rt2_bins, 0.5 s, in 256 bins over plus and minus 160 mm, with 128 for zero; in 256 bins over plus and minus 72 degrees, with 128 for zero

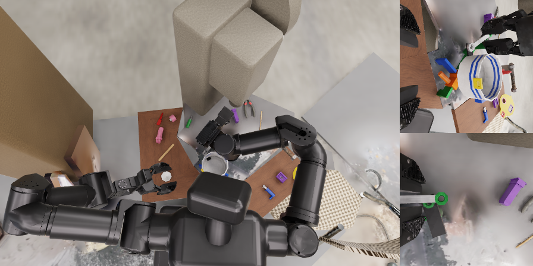R 393 1 117, 20 -15 -97, -59 -81 0, 20. L 218 176 138, 35 -74 -57, -91 -42 0, 55. Camera 20 58 1302, 32 1 -95, 6 -100 1

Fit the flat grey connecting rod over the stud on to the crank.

0 131 127 128 130 130 129 192 128 128 128 128 128 128 85
